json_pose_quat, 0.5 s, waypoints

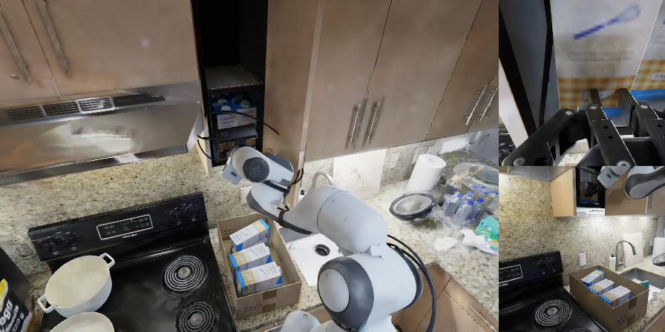R 647 57 646, 93 9 -36, 10 -99 2, 26. Camera -253 157 1198, 81 -15 -57, -18 -98 -1
{"arm": {"position": [0.647, 0.057, 0.646], "rotation": [0.023, -0.823, -0.047, -0.566], "gripper": 0.026}}

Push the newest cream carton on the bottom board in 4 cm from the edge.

{"arm": {"position": [0.678, 0.071, 0.654], "rotation": [0.038, -0.817, -0.054, -0.573]}}
